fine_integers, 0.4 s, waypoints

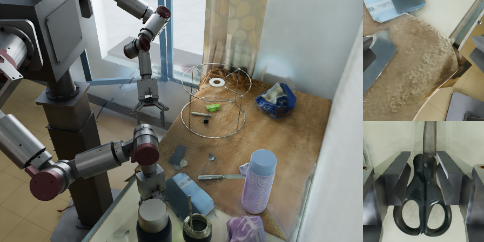R 432 -379 43, 6 -8 -99, -73 -68 1, 25. L 337 -58 141, 24 -68 -69, -94 -34 1, 82. Camera 650 -1019 1041, -15 75 -65, 98 19 0
43232,-37931,4335,28348,-12307,1396,2488,33661,-5785,14106,20787,-14469,8805,8203

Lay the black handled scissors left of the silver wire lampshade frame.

39504,-22716,8215,26511,-15914,1361,0,33665,-5781,14104,20794,-14456,8802,8224
